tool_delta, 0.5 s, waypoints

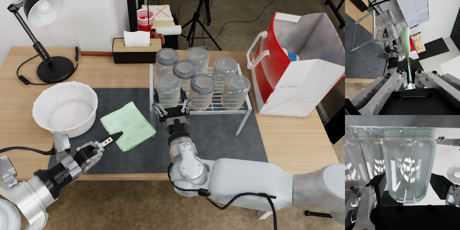R 13 628 553, -19 -7 98, -98 0 -19, 75. L -103 531 319, 66 15 73, 35 -93 -12, 6. Camera 857, 3 81 58, 100 -4 0

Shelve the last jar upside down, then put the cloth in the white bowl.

R501499501500500500514 L500500500500500500494
